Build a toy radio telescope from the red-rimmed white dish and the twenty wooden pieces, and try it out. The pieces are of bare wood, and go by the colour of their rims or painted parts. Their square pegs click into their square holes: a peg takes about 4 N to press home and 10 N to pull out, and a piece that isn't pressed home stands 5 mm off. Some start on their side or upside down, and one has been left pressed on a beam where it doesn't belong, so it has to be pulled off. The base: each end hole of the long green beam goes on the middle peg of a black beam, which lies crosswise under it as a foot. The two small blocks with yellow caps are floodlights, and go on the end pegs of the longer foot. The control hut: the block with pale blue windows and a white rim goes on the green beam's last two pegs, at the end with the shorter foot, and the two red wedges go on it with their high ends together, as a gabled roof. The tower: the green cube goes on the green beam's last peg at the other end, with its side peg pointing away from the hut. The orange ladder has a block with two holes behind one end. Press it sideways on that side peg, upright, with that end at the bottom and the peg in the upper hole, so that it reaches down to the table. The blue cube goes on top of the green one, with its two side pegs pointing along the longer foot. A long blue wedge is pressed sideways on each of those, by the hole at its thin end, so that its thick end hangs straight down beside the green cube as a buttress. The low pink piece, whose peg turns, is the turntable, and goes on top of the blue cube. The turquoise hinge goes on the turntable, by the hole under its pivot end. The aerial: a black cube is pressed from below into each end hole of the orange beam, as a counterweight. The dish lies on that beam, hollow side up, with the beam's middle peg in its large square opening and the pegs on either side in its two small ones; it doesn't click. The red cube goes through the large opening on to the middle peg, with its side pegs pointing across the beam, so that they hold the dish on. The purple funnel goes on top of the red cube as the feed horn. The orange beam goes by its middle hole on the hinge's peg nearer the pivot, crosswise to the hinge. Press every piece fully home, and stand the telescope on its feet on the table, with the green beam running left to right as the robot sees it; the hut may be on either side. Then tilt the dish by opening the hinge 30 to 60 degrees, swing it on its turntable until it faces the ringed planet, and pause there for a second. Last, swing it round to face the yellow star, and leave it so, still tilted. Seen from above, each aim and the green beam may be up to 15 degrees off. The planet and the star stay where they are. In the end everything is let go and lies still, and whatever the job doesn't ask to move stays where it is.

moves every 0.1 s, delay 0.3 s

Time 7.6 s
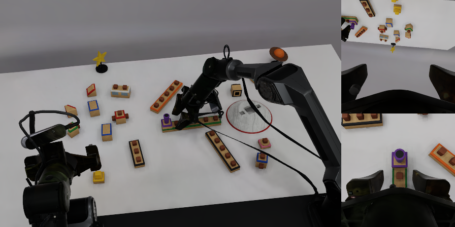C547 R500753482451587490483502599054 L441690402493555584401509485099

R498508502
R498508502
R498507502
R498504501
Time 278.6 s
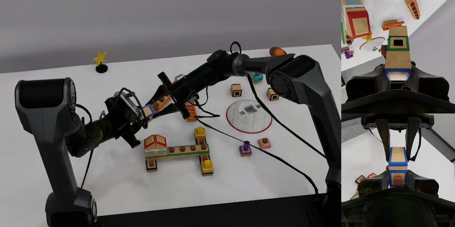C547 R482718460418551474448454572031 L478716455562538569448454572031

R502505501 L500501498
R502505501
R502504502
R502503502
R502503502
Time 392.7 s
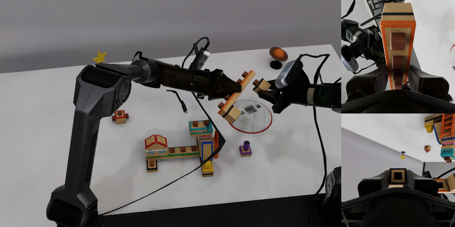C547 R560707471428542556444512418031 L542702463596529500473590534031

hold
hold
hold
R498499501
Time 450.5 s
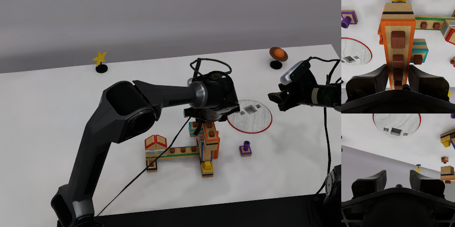C547 R571717478443553562429506430043 L522720455494587549401500488031

L500492502
L500492502
L500492502
L500492502
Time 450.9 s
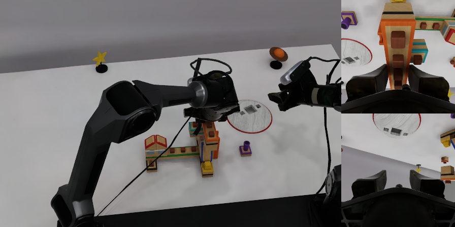C547 R571717478443553562429506430043 L522720455494587548401500488031

L500492501
L500492501
L500493501
L501493501
L502493502
L502494502
L501495502
L501497501
hold
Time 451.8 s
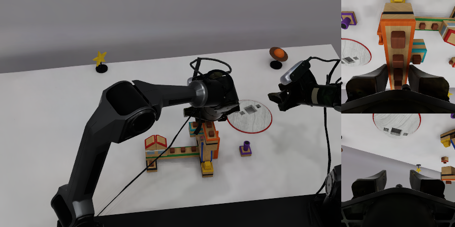C547 R571717478443553562429506430043 L522719455493587548401499487031

hold
hold
L500502499
L500504497
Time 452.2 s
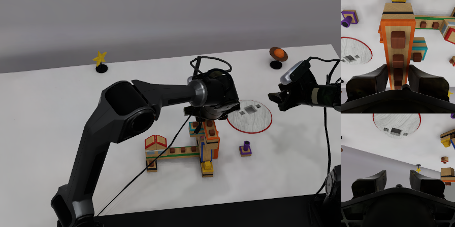C547 R571717478443553562429506430043 L522718455494587548401500487031

L500504497
L500505497
L500505498
L500505498
L500506498
L500506497
L501507497
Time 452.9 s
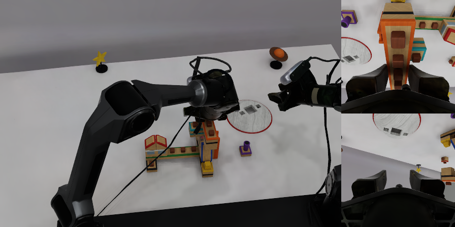C547 R571717478443553562429506430043 L522719455493587548401499487031

L501507497
L502506498
L502506498
L502505498
L502505498
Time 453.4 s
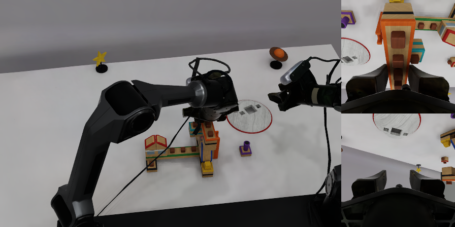C547 R571717478443553562429506430044 L521719455493587548401499486031

L502505498
L502504498
L502503498
L502503498
L502503499
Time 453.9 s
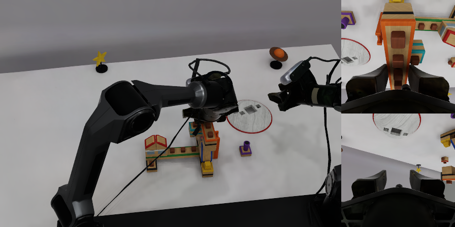C547 R571717478443553562429506430044 L521720455493587549401499487031

L502503499
L501502499
L501502499
L501502499
L500502499
L500502499
L500502499
L500502499
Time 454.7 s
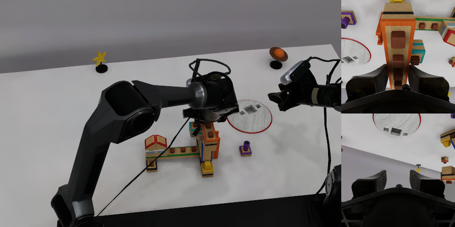C547 R571717478443553562429506430044 L522720455493587549401500487031

L500502499
L500502499
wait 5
L501496501
L502490503
L502492503
L500494503
L499493504
L499492504
L498491504
L498492504
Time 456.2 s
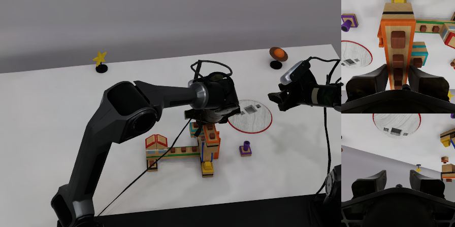C547 R571717478443553562429506430044 L523721454494588548401500488031

L498493504
L498493504
L498494504
L497495504
L497495503
L497496503
L497496503
L497496503
L497496502
L497496502
L497496502
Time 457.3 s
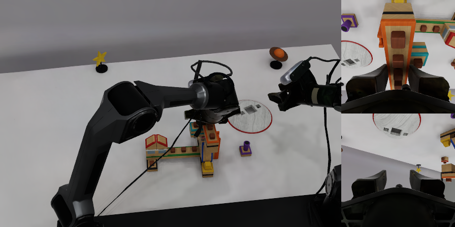C547 R571717478443553562429506430044 L523721455494587548401500488031

L497496502
L498496502
L498497502
L498497502
L498497502
L499497502
L499498502
L499498501
L500498501
L500498501
L500498501
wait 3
L501501501
L501503502
L497517498497499502490
L494531493494499505490
L492538491493497506490
L490542489491494507490
L490537489492498507490
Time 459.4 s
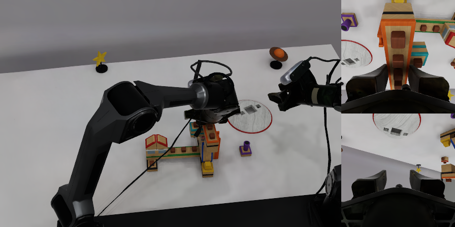C547 R571717478443553562429506430044 L523722455494587548401500488031

L490536490492503507490
L494524494495503504490
L496512497498501502490
L498503499499500501490
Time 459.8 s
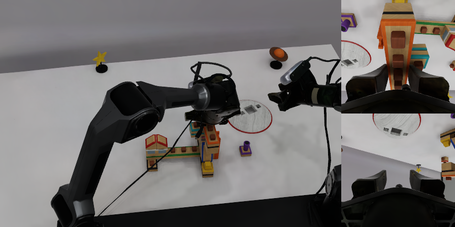C547 R571717478443553562429506430044 L523723455493588548401499486031

L500495502501500499490
L500496501
L501497501
L501498501
L501498501
L501498501
L501498501
L501498501
L501498501
L500498501
L500498501
hold
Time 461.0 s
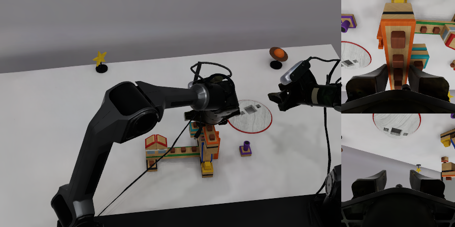C547 R571717478443553562429506430044 L522722455493588548401499487031

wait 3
R500500500500500500464 L501499500500501500514
R500500500500500500464 L501499500500501500508
R500500500500500500477 L501499500500500500506
L501503499
L500507498
L500507498
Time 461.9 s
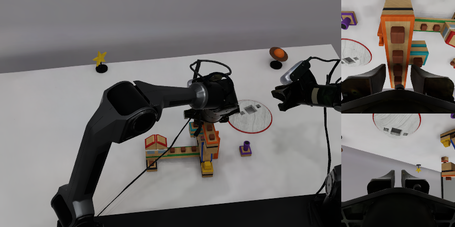C547 R571717478443553562429506430006 L522720455494587549401501487039

L500507498
R507502513501504496500 L500499497
R514504526502508492500 L500490496
R521506537502512489500 L499481494
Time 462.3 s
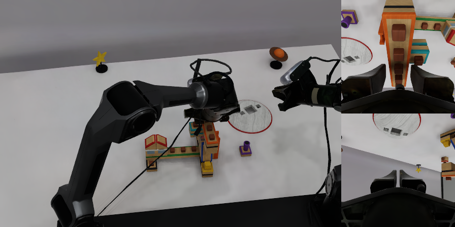C547 R571717478443553562429506430005 L522721456494587549401500487039

R524509540501513488500 L496475492
R523511537500513488500 L496473491
R523511535498513488500 L482481493
R523512534497513487500 L468489496500500501500
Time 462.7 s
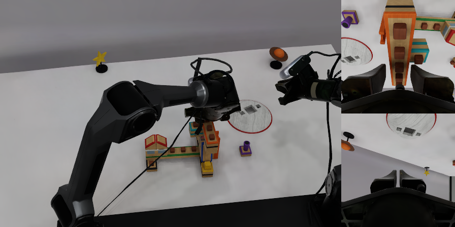C547 R577717488454556569423515437005 L522718455494587548401500487039

R522512532497513488500 L460496497
R520513528495513488500 L457502501500500502500
R519514525494513489500 L458504502
R518515524493513489500 L457504503502501501500
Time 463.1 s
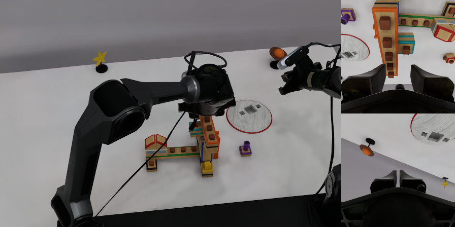C547 R584719499472561574418524448005 L514713453492587548401499486039

R513512515495509493500 L471502502
R509514511493508493500 L471502503
R507515510491509493500 L467503503501501501500
R507517513489511492500 L459505503
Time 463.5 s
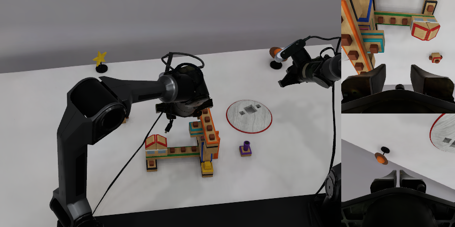C547 R589722507488567573415531458005 L501714454491587548401498484039

R506514508491508495500 L470504502
R502515503490507496500 L471504501
R499517501488507496500 L468504501502501501500
R496520501485508495500 L460505502
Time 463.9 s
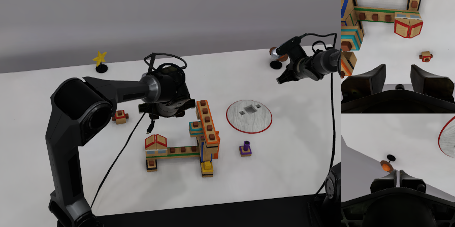C547 R591726511500573568413534463005 L489715455490587548401497484039

R496516499488506497500 L470503502
R493517495487504497500 L470503502
R488518492486504498500 L468504502501502501500
R485521491483504498500 L460505502
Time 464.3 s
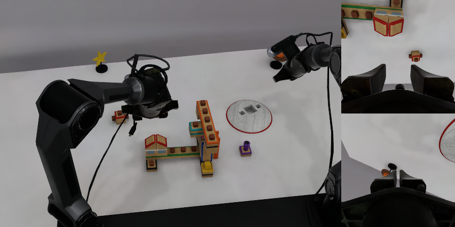C547 R590730512507580559412533466005 L478717455488587549402497483039

R488516492487503499500 L471504501
R485516489486501500500 L471504501501501501500
R481516486485501501500 L468505501
R476518484483501501500 L461506501501501502500
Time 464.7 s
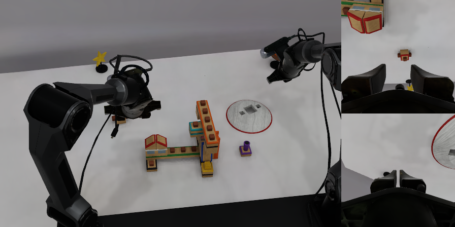C547 R586734511511587548411530466005 L467718456488586549402496483039

R468519479480499502500 L460506501
R463519475478498503500 L462505501
R469515477481498503500 L472504501
R470513477483497504500 L486502500
